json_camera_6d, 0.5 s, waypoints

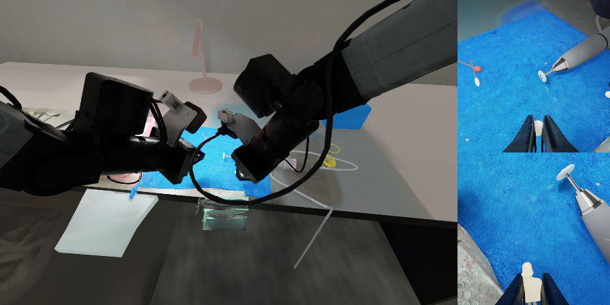R 30 44 411, -36 50 79, 69 -44 58, 14. L -66 4 409, 55 1 83, 74 47 -49, 8. Camera 339, 2 -75 -67
{"right": {"position": [0.030, 0.044, 0.411], "rotation": [-0.634, -0.750, 0.188, 0.687, -0.435, 0.582], "gripper": 0.014}, "left": {"position": [-0.066, 0.004, 0.409], "rotation": [0.392, -0.884, -0.253, 0.736, 0.467, -0.491], "gripper": 0.008}}

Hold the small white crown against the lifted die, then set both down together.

{"right": {"position": [0.034, 0.037, 0.407], "rotation": [-0.652, -0.752, -0.093, 0.498, -0.518, 0.696], "gripper": 0.009}, "left": {"position": [-0.036, 0.014, 0.410], "rotation": [0.535, -0.752, -0.386, 0.370, 0.619, -0.693], "gripper": 0.003}}
